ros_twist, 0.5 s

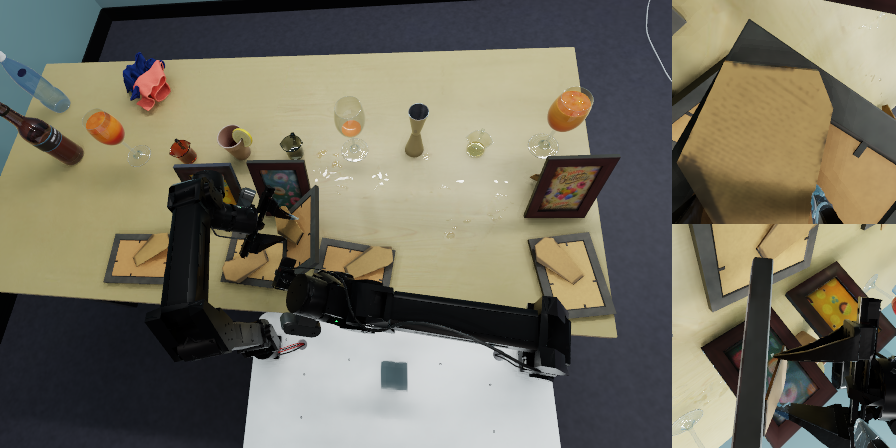R 149 186 201, 49 57 -66, 6 74 67, 86. L 252 241 155, 10 -67 -73, 72 -46 52, 52. Camera -14 11 943, 33 14 -93, 5 -99 -13

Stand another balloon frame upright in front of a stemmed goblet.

right_twist: {linear: {x: 0.010, y: 0.005, z: -0.005}, angular: {x: 0.00, y: 0.00, z: 0.00}}
right_gripper: {position: 0.086}
left_twist: {linear: {x: 0.000, y: 0.000, z: -0.001}, angular: {x: 0.00, y: 0.00, z: 0.00}}
left_gripper: {position: 0.011}
